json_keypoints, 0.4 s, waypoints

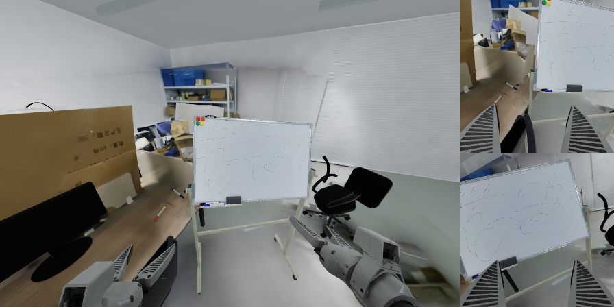R 364 -245 278, 94 3 -34, -8 -95 -30, 119. L 298 263 254, 93 1 -38, 1 -100 2, 119. Base. Head 0 24. Camera 51 27 684, 91 0 -41, 0 -100 0
{"right": {"points": [250.9, -249.0, 318.7, 369.0, -179.3, 299.0, 358.6, -311.3, 257.8]}, "left": {"points": [187.1, 262.2, 299.6, 299.2, 193.6, 255.6, 297.2, 332.2, 252.7]}, "base": [0.0, 0.0, 0.000], "head": [0.000, 0.423]}

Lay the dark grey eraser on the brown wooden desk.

{"right": {"points": [250.6, -249.1, 318.8, 368.8, -179.4, 299.1, 358.3, -311.4, 257.9]}, "left": {"points": [187.0, 262.2, 300.0, 299.1, 193.6, 256.0, 297.1, 332.2, 253.2]}, "base": [16.0, -11.8, 0.002]}
